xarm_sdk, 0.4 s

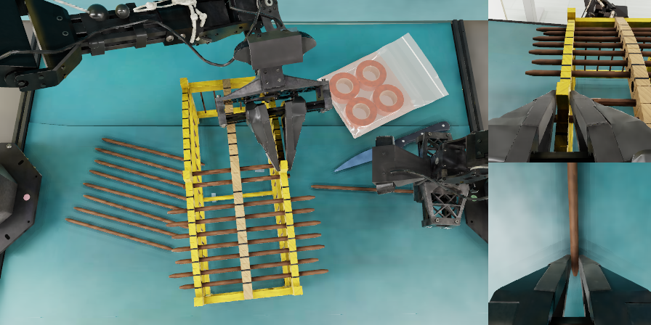R 22 -300 12, 0 -1 -100, 100 -6 0, 4. L 21 -43 190, -94 -15 -31, -15 99 -2, 9. Camera -135 6 694, 29 1 -96, 0 -100 -1
right.set_servo_cartesian([22.5, -300.1, 12.2, -179.8, 0.4, 86.5])
right.set_gripper_position(62)
left.set_servo_cartesian([20.5, -43.5, 190.2, -176.7, -72.0, -174.4])
left.set_gripper_position(122)

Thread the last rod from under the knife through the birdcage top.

right.set_servo_cartesian([21.3, -292.8, 48.9, -180.1, 0.0, 87.0])
right.set_gripper_position(0)
left.set_servo_cartesian([20.7, -43.5, 178.6, -178.5, -70.8, -172.6])
left.set_gripper_position(0)
